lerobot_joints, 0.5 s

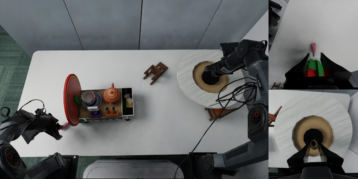R joints -10 103 -83 0 66 -14, 379 -374 177, 16 1 -99, 7 -100 0, 27. L joints 32 79 -22 -23 36 -84, 175 351 66, 16 -15 -97, 73 69 1, 34. Camera 2 12 837, 41 -2 -91, -1 -100 1
{"right_j1.pos": -9.7, "right_j2.pos": 102.8, "right_j3.pos": -83.5, "right_j4.pos": 0.0, "right_j5.pos": 66.3, "right_j6.pos": -14.2, "right_grip.pos": 27, "left_j1.pos": 31.6, "left_j2.pos": 79.1, "left_j3.pos": -22.4, "left_j4.pos": -23.5, "left_j5.pos": 35.7, "left_j6.pos": -84.3, "left_grip.pos": 34}

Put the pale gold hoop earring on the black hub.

{"right_j1.pos": -9.7, "right_j2.pos": 102.8, "right_j3.pos": -83.5, "right_j4.pos": 0.0, "right_j5.pos": 66.3, "right_j6.pos": -14.2, "right_grip.pos": 23, "left_j1.pos": 31.5, "left_j2.pos": 79.5, "left_j3.pos": -21.7, "left_j4.pos": -23.3, "left_j5.pos": 35.3, "left_j6.pos": -85.1, "left_grip.pos": 35}
